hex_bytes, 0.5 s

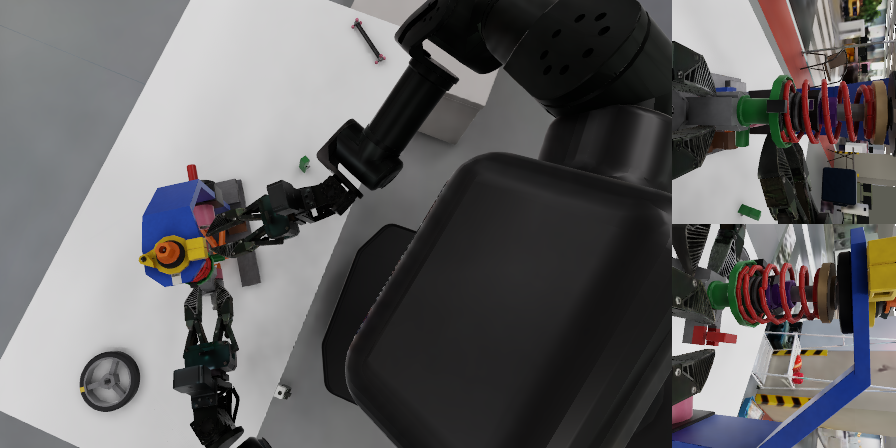R -234 786 108, -93 23 -29, -29 3 96, 25. L -250 823 24, -18 30 94, 98 2 18, 26. Camera 958, 0 98 18, 100 0 0

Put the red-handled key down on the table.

8008048998207F77F7BA3800800800800800800FFF
